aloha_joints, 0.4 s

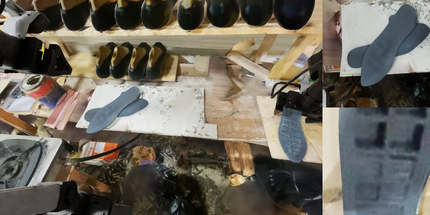R joints -2 121 87 -51 1 10, 414 -328 24, 9 -2 -100, -22 -97 0, 94. L joints 13 77 98 -84 5 10, 272 357 312, 46 1 -89, 2 -100 0, 94. Camera 42 1 556, 53 21 -82, 21 -97 -11
[0.222, 1.339, 1.712, -1.471, 0.095, 0.173, 1.00, -0.035, 2.105, 1.519, -0.884, 0.017, 0.182, 1.00]

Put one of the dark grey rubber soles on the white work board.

[0.222, 1.339, 1.712, -1.471, 0.095, 0.173, 1.00, -0.036, 2.151, 1.525, -0.904, 0.014, 0.180, 0.96]
